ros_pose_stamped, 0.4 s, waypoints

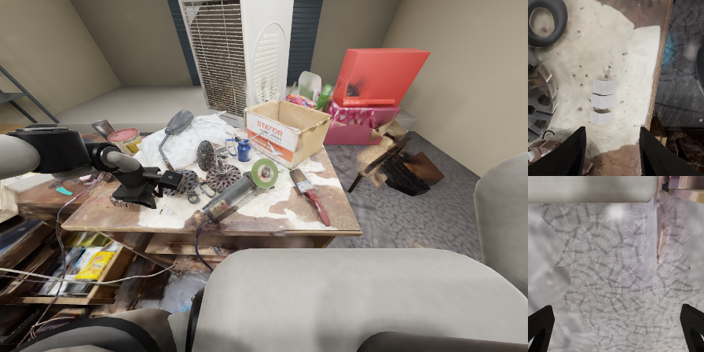R 121 -261 -209, -1 0 -100, 100 0 -1, 89. L 320 383 90, 0 0 -100, -100 0 0, 37. Base. Camera 64 59 459, 70 0 -72, 0 -100 0
right_pose: {position: {x: 0.1212, y: -0.2614, z: -0.2094}, orientation: {x: -0.706, y: -0.709, z: 0.002, w: 0.005}}
right_gripper: {position: 0.0891}
left_pose: {position: {x: 0.3203, y: 0.3831, z: 0.0900}, orientation: {x: 0.709, y: -0.706, z: -0.002, w: 0.001}}
left_gripper: {position: 0.0374}
base: {forward: 0.0000, left: 0.0000, turn_left: 0.000}

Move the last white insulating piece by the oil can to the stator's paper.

right_pose: {position: {x: 0.1210, y: -0.2613, z: -0.2096}, orientation: {x: -0.706, y: -0.709, z: 0.002, w: 0.005}}
left_pose: {position: {x: 0.3195, y: 0.3827, z: 0.0991}, orientation: {x: 0.708, y: -0.706, z: 0.000, w: -0.001}}
left_gripper: {position: 0.0377}
